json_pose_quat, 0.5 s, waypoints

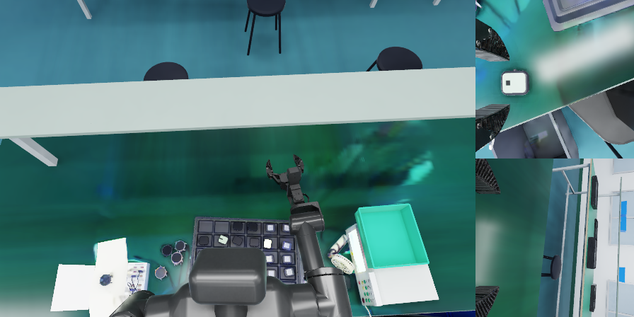R 587 -242 181, 95 11 -28, 13 -99 4, 105. L 7 290 44, 0 1 -100, -92 39 0, 55. Camera 30 -19 1410, 42 -2 -91, -7 -100 -1
{"right": {"position": [0.587, -0.242, 0.181], "rotation": [0.024, -0.797, -0.063, -0.600], "gripper": 0.105}, "left": {"position": [0.007, 0.290, 0.044], "rotation": [0.002, -0.553, 0.833, 0.003], "gripper": 0.055}}

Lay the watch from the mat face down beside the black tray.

{"left": {"position": [0.005, 0.287, 0.003], "rotation": [0.001, -0.558, 0.830, -0.001], "gripper": 0.052}}
